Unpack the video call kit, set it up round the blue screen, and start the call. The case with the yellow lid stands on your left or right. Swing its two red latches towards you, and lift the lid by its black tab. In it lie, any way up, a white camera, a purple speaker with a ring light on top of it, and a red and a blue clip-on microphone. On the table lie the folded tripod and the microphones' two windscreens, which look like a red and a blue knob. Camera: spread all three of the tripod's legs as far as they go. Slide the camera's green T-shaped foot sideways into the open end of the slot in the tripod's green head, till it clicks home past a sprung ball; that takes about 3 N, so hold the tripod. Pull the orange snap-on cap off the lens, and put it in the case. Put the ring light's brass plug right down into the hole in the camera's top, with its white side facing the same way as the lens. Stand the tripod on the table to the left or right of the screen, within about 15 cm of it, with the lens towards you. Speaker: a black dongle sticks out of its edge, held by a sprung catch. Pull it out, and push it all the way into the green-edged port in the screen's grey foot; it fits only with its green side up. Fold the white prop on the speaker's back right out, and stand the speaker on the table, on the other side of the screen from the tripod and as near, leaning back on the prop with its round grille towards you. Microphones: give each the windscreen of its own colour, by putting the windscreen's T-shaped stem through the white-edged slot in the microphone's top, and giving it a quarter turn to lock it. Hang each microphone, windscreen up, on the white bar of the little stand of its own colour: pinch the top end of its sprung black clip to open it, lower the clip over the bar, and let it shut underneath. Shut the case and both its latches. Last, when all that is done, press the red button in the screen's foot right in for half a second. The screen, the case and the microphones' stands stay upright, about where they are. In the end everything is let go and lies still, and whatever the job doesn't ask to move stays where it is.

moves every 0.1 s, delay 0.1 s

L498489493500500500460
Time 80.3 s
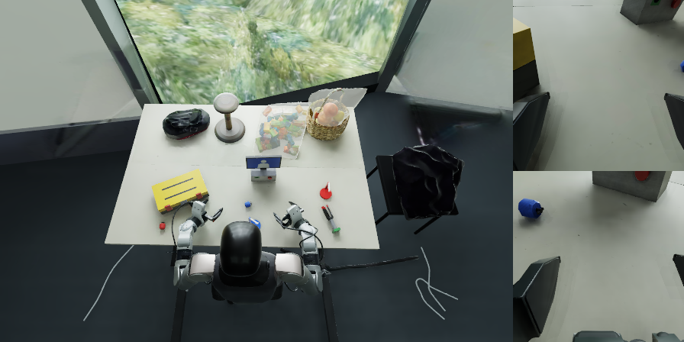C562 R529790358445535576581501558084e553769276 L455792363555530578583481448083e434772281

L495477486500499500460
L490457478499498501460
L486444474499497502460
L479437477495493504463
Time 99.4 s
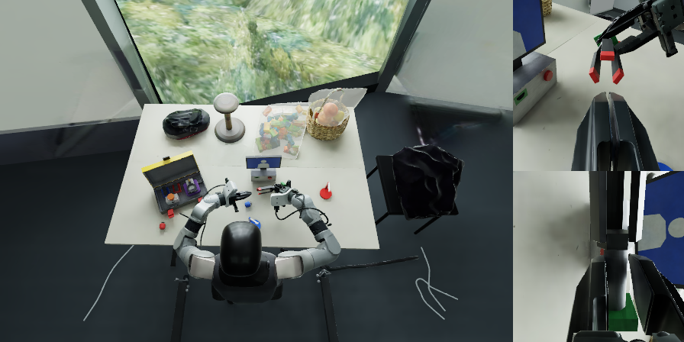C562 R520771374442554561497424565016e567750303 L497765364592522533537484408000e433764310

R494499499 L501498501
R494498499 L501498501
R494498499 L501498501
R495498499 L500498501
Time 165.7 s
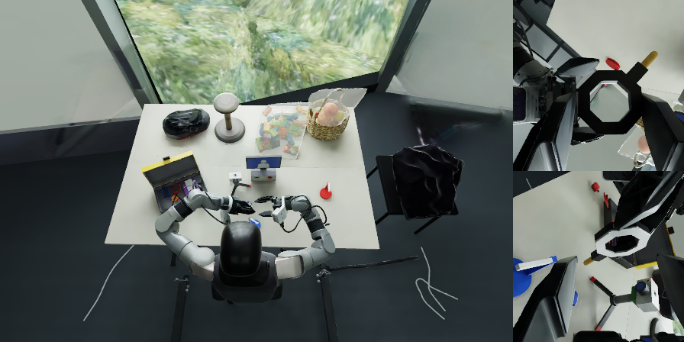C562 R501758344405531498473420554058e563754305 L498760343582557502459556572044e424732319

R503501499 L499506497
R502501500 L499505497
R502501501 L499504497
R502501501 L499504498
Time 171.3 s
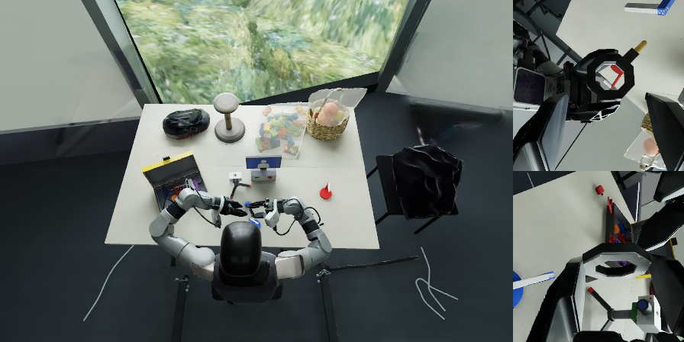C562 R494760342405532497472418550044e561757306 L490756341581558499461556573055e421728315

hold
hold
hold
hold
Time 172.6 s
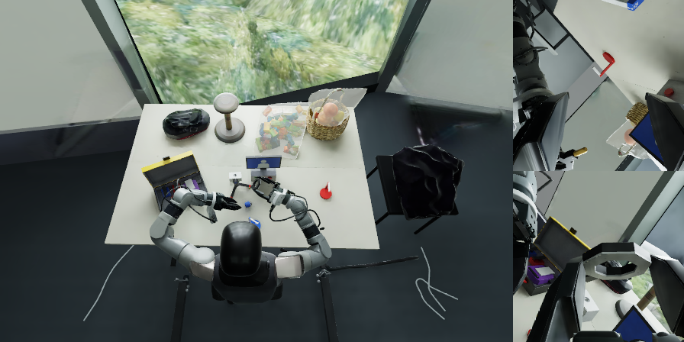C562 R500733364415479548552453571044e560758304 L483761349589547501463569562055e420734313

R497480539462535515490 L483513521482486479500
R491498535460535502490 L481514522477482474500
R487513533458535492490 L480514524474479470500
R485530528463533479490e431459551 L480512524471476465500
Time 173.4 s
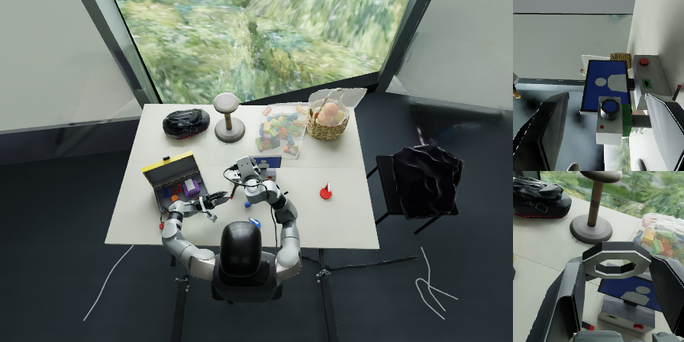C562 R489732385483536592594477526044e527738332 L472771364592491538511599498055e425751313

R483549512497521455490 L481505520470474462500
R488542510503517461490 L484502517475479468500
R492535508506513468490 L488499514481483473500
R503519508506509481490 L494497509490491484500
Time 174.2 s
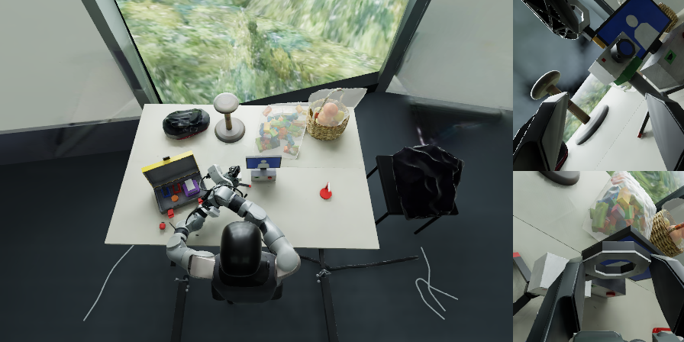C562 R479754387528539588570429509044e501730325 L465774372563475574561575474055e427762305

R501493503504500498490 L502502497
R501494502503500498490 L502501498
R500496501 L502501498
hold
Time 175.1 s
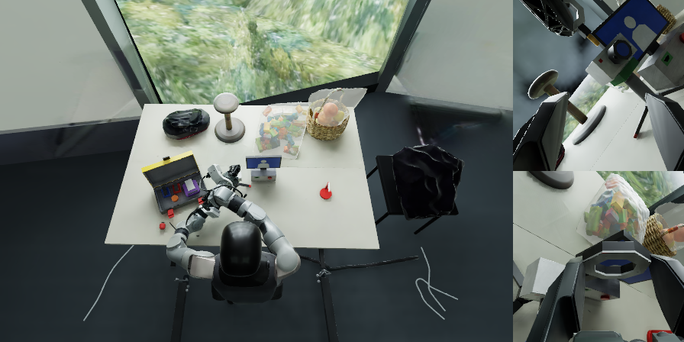C562 R479753388529535589569427506044e500730325 L465774371563475573562574472055e427762305

R497504499503499502490
hold
R500498500
hold
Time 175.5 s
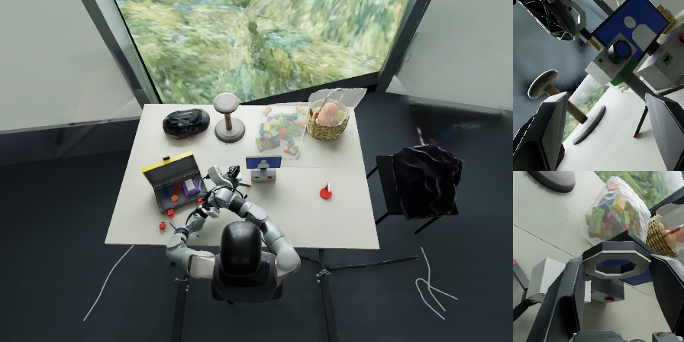C562 R479754388528534590570429505044e501732325 L465774371563475573562574472055e427762305

hold
hold
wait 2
R501502500
R501504500
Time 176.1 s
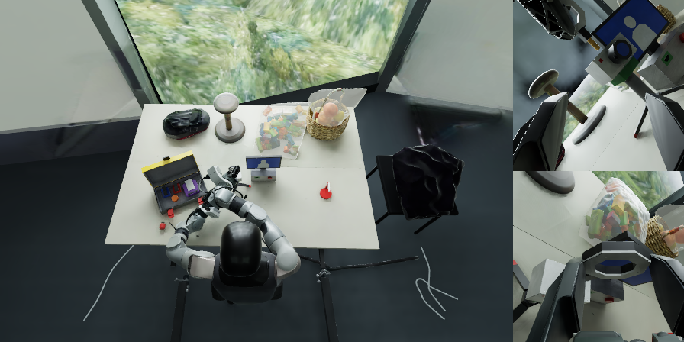C562 R478754388528533590570429505044e501732325 L465774371563475573562574472055e427762305

R501504500
R501503501
R500502501
R500503501
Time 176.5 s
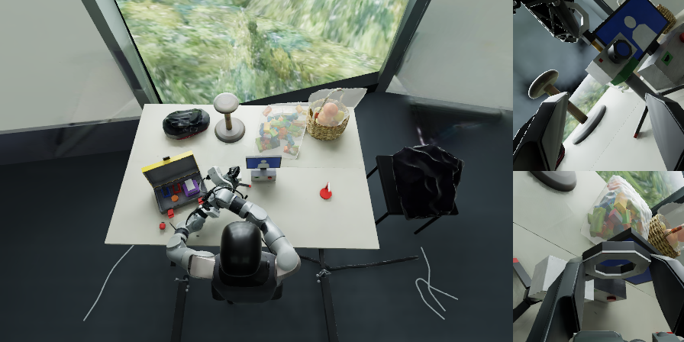C562 R479755388528534590570429505044e502733325 L465774371563475573562574472055e427762305

R501506501
R500508500
R500506500
R499506500
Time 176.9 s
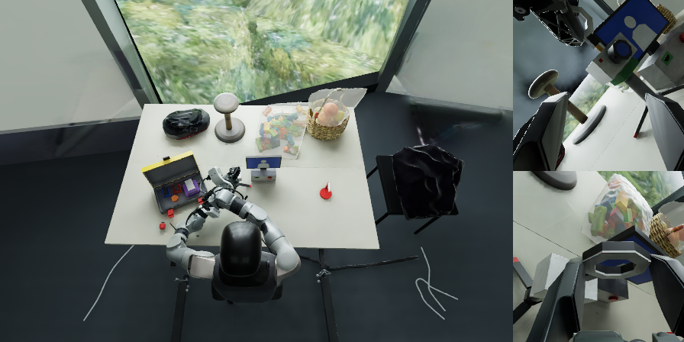C562 R479757388528533590570429505044e502733325 L465774371563475573562574472055e427762305

R500507501
R500506501
R500506500
R500507500
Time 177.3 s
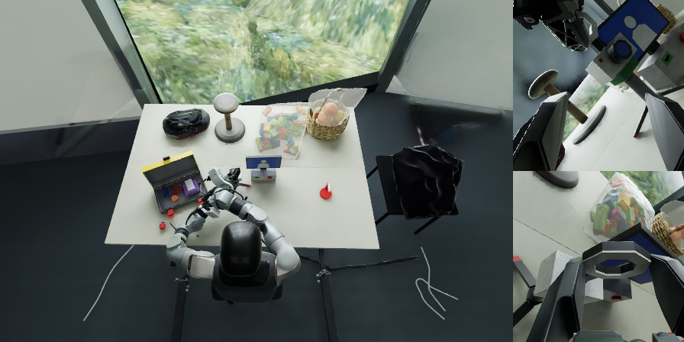C562 R479759388528534590570429505044e501734325 L465774371563475573562574472055e427762305

R500505500
R499505500
R499505499
R500505499
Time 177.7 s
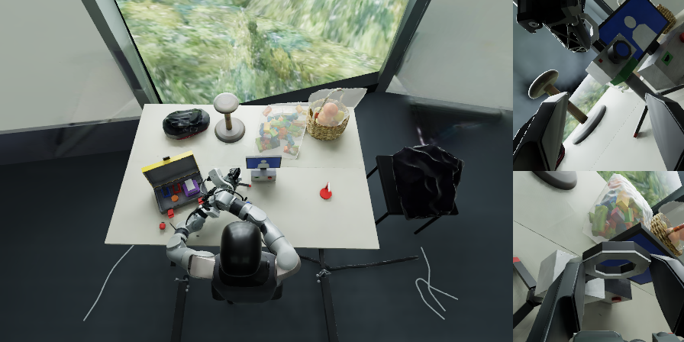C562 R479759388528532591570429503044e501735324 L465774371563475573562574472055e427762305

R500500500500500500490
hold
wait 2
R500501500500500500516 L500500500500500500528
R500501500500500500516 L500500500500500500528
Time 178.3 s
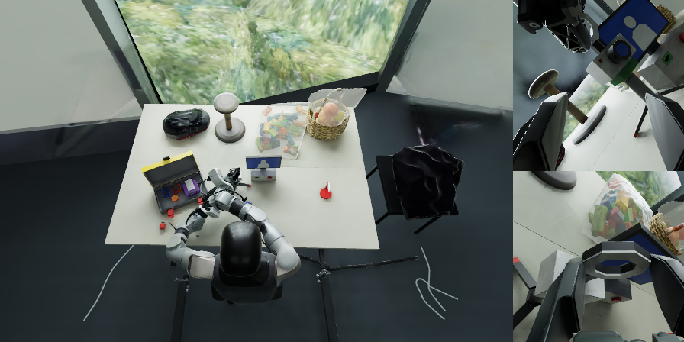C562 R479759388528532591570429503044e501735324 L465774371563475573562574472061e427762305

R500500500500500500514 L500500500500500500516
hold
hold
hold
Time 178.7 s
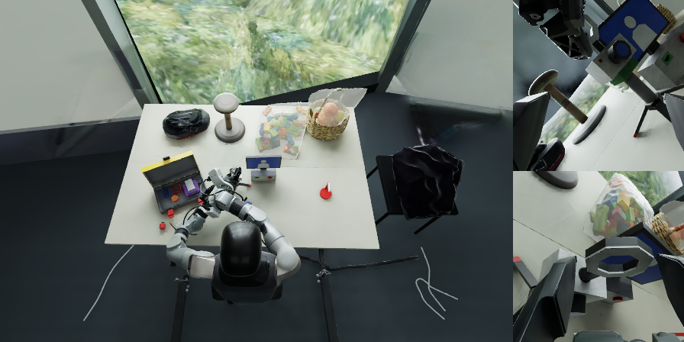C562 R479759388528532590570429503059e501735324 L465774371563475573562574472083e427762305

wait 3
R498497493
R496495486
R492494476
R491492471
R506498483498496506500 L495496495498501509500
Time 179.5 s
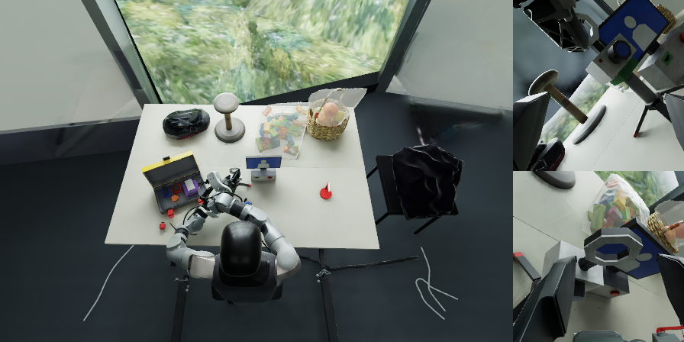C562 R478757383529531591570428502059e503738325 L465774371563475573562574472083e426761305

R521503499498493511500 L490492490497502518500
R545500511500490518500e558540510 L485487485495504531500
R552499511500485523500e577531510 L484485484493506539500
R548505500497480526500 L481488486492506544500
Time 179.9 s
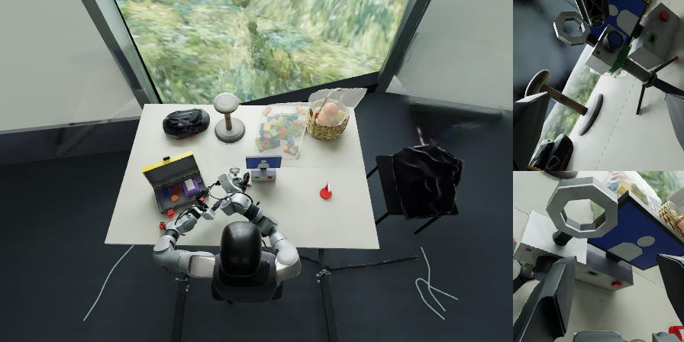C562 R490760383520537591578439508059e516750325 L459773367569498572536587467083e418750299

R540504493497478527500 L481492488492506544500
R539501489497480526500 L478498493492506545500
R539499487498482526500 L475500496492506546500
R536496482499484525500 L473506501492507548500
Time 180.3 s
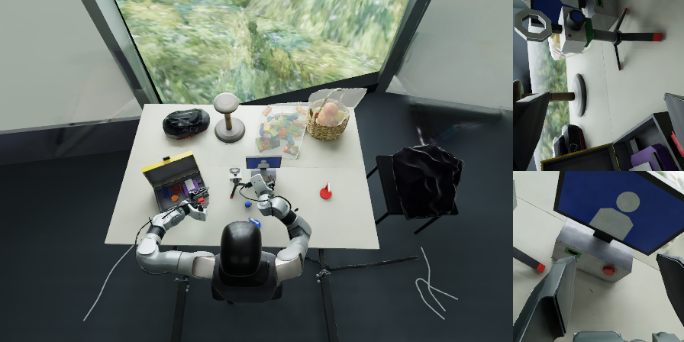C562 R511766382491545589589463527059e546756319 L450770363563544564482588457083e413730295

R537492480500486523500 L469511504492506549500
R536486475502488521500 L466516510493506550500
R538484471503490518500 L463520514493505550500
R536480464504491515500 L461525521493505551500
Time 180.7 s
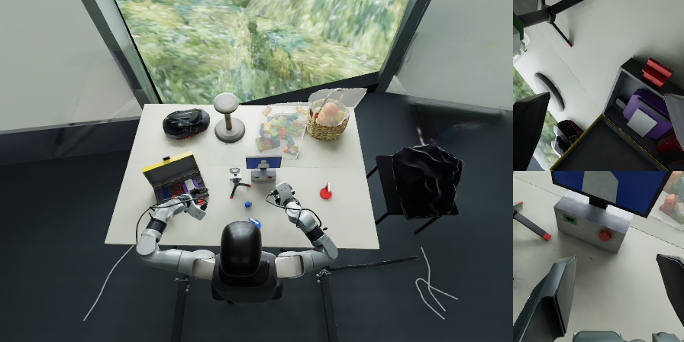C562 R526770372468545583590489541059e566753298 L442775364533579552433558455083e414728298

R537477460505493513500 L457529524493504552500
R528474463506495509500 L461530523494503545500
R521473468507496506500 L464527522496501537500
R510477483506497502500 L474515514498499522500
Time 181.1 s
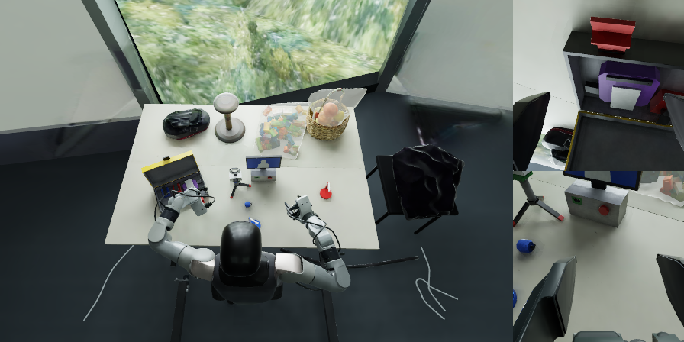C562 R538767357456540581588503547059e571748277 L433786371491589545409511460083e418736310

R505486493504499500500 L483504508500499511500
R502492500 L490497503501499504500
R502497499 L496495504
R502498499 L497495504
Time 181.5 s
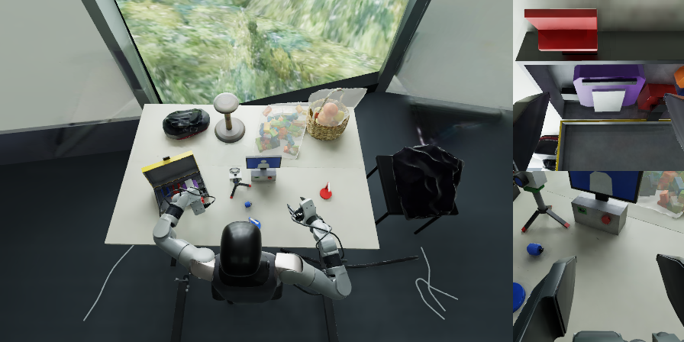C562 R540763354454536582587501548059e571747272 L429789373479588543409498460083e421738314

R502499499 L497495504
L498496504
L499497503
L499498502
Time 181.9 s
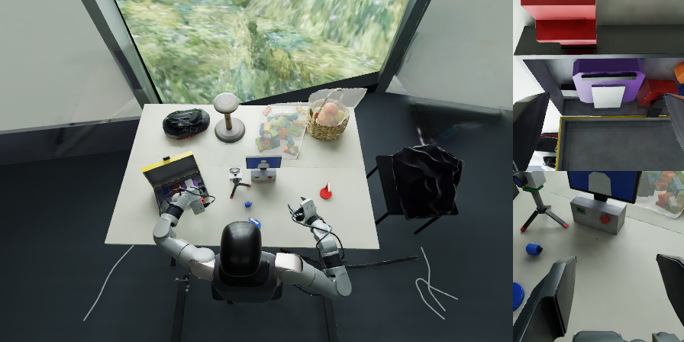C562 R540763354455536582588501548059e571747272 L428788374479587544409498460083e421738314

hold
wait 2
L499511502500498500500
L496523504500496499500
L493528507500496499500
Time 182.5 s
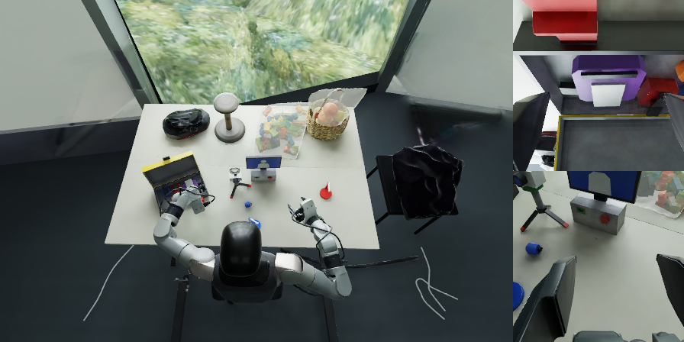C562 R540763354455536582588501548059e571746272 L428790375479587544409499459083e422739314

L490527508
L491517505
L493508501
L497502499
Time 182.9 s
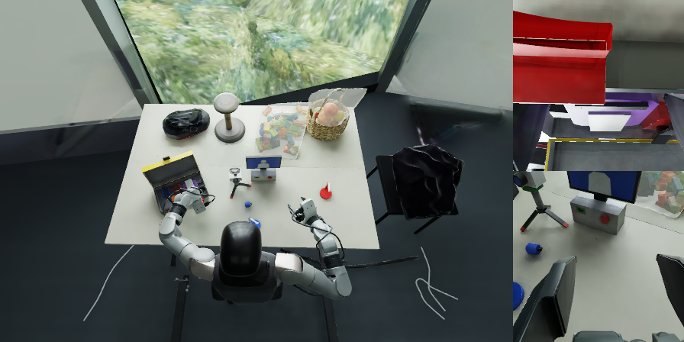C562 R540763354455536582588501548059e571746272 L426797377478587543410499456083e424743317

hold
hold
hold
hold
hold
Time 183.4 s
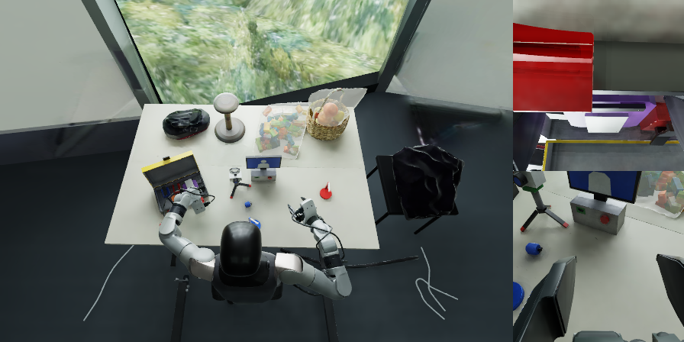C562 R540763354455536582588501548059e571746272 L426798377478587543410499456083e424743317

hold
hold
L500500500500500501460
L500500500500500500460
L500499500500500500460
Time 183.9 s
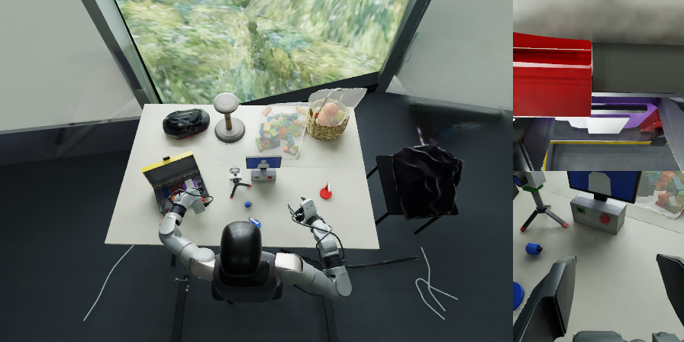C562 R540763354455536582588501548059e571746272 L426798377478587543410499456068e424743316

L500500500500500500460
L500500500500500500460
L500500500500500500460
hold
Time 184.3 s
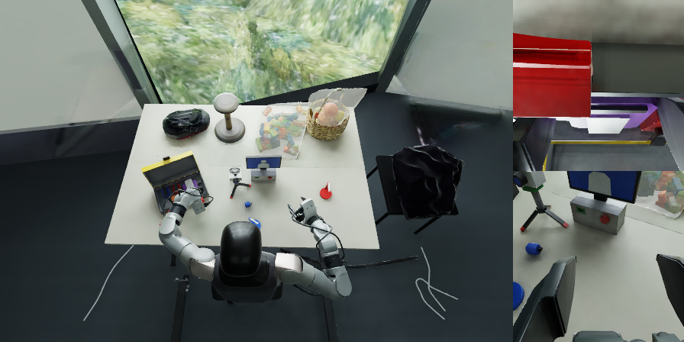C562 R540763354455536582588501548059e571746272 L426798377478587543410499456068e424742316

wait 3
L500492500
L500484500
L501474501
L504469501
L504479500
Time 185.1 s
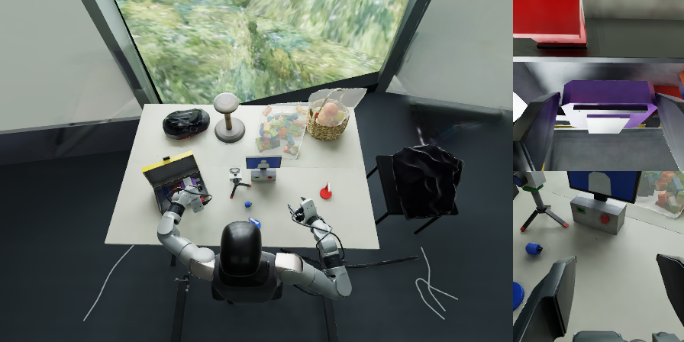C562 R540763354455536582588501548059e571746272 L425792377476587543410497456068e423740316

L504491499
L503498500
L502498500
L501498501
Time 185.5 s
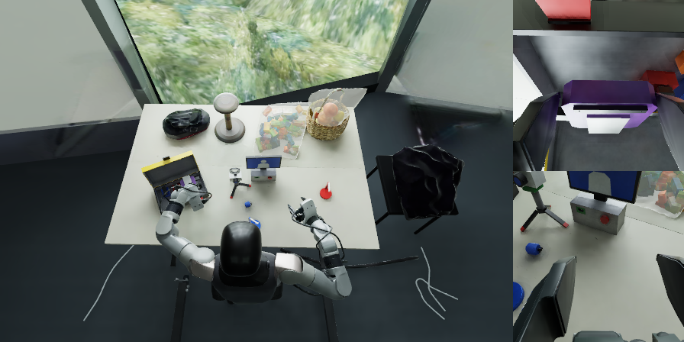C562 R540763354455536582588501548059e571746272 L426788377477587543410497456068e423738316

hold
hold
hold
hold
R497497499502497501460 L511494501503500490490
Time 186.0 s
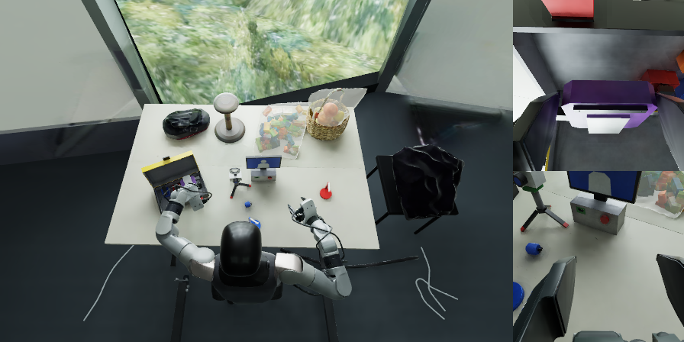C562 R540763354455536582588501548059e571746271 L426788377477587543410498456068e422738316

R493495498505494502460 L521488501507500480490
R488491497508490503460 L539477500509499465490
R485489497510487504474 L553467499510499454490
R482487496512485504489 L560456497508499447490
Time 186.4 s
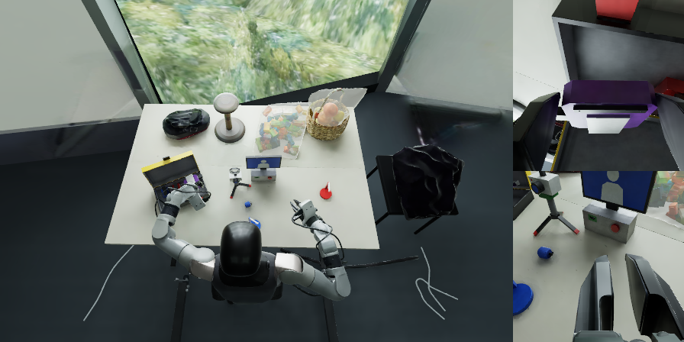C562 R537760353446529579583500556006e570748271 L433783377500587549414525455068e420737312

R482487495512484504500 L559450493505498445490
R482488495512484504500 L555446489499498444490
R482488495511484504500 L551444486495498444490
R481488494511484505500 L545442483489499445490
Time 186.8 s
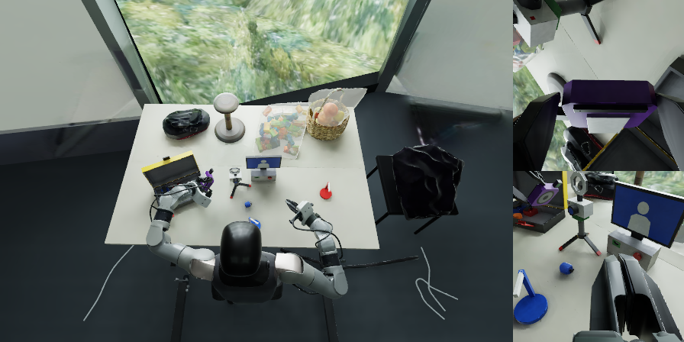C562 R530755352430515570570494571000e569751273 L452767374549570552448571453068e417737307

R481488494511483505500 L541444481485501446490
R481488494512483505500 L538447479479503448490
R481489494512483504500 L535451478475505450490
R481489494511484504500 L535456477470508454490
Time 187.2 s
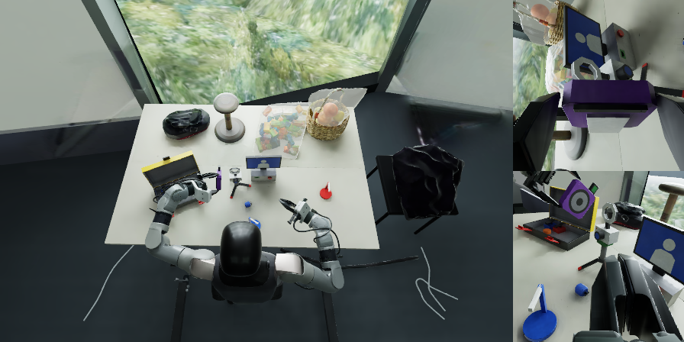C562 R523750350417501556555486582000e567755279 L466749368583537542497577437068e416738306

R481489494511483504500 L534461477467511456490
R480489493511483505500 L535467475463514460490
R481489493511483505500 L535471474462517463490
R481490493511483505500 L536475471460522468490
